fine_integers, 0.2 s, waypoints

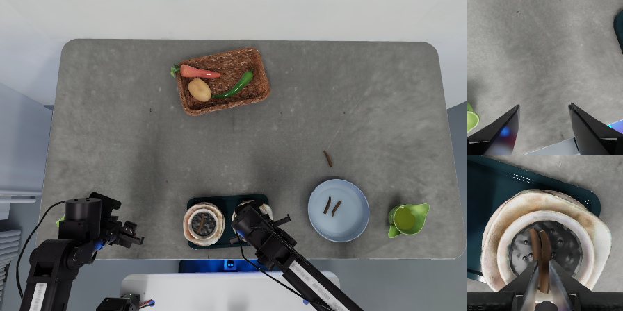R 238 -77 84, 16 6 -98, 33 -94 -1, 10. L 251 280 144, 16 -7 -98, -35 -94 0, 44. Camera 303 -6 853, 18 -1 -98, -1 -100 1
23783,-7738,8384,-30514,-5165,-2644,954,25057,27955,14434,30447,-5533,2707,4436

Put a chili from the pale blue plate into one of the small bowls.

24128,-8198,8940,-30532,-5168,-2644,2374,25073,27953,14445,30469,-5514,2718,4464
